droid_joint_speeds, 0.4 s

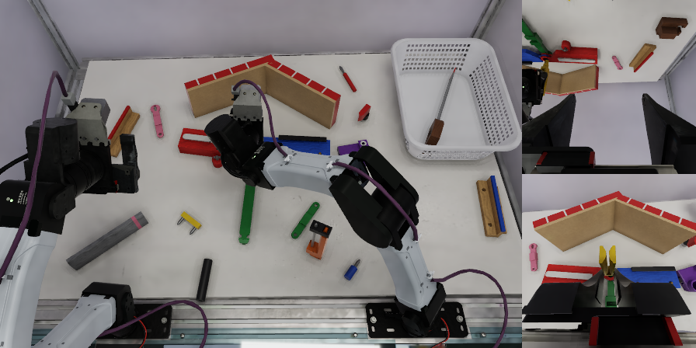R joints 52 121 85 2 52 28, 423 36 106, 94 -9 -34, -9 -100 1, 19. L joints -6 50 65 -57 -1 0, 226 285 249, 75 -7 -66, 9 100 0, 88. Camera -177 -14 929, 50 3 -87, 0 -100 -3

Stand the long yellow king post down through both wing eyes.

[-0.01, -0.04, -0.07, 0.04, -0.01, -0.01, 1.00, 0.00, 0.00, 0.00, 0.00, 0.00, 0.00, 0.01]
